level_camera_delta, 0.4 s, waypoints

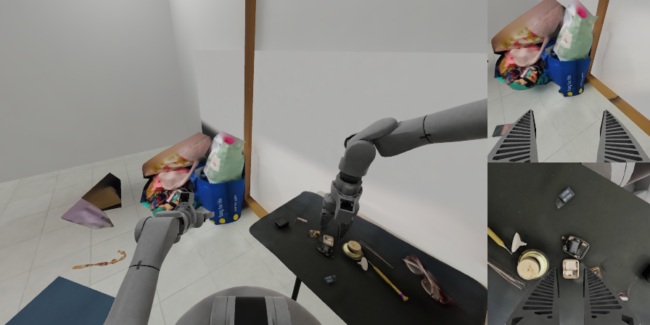R 312 563 477, 0 100 0, -93 0 38, 47. L -195 633 643, 3 63 77, 100 -4 -1, 119. Base. Camera 602, 0 50 87, 100 -1 0

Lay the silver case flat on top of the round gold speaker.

R499518498500499500503 L500500500 B500500500
